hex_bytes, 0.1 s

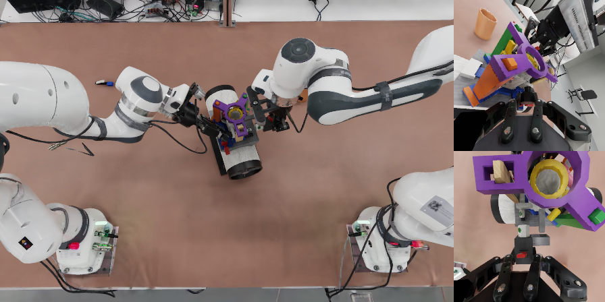R 156 818 411, 1 100 1, -28 0 96, 37. L -16 815 361, 82 50 -28, 20 -71 -68, 32. Camera 1038, 0 94 35, 100 0 0

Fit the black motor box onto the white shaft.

80B802801800800800FF7800800800800800800FFD
